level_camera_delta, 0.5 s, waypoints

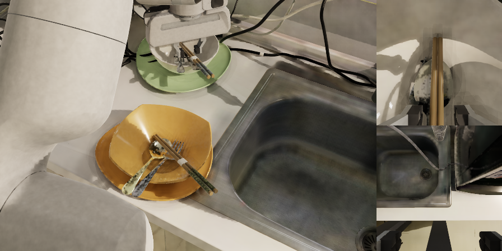R 451 379 259, 1 100 5, 86 1 -51, 78. L 8 671 856, 4 99 -14, 94 1 33, 31. Camera 733, 1 74 67, 100 -1 0

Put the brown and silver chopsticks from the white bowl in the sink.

L503503498501501498481
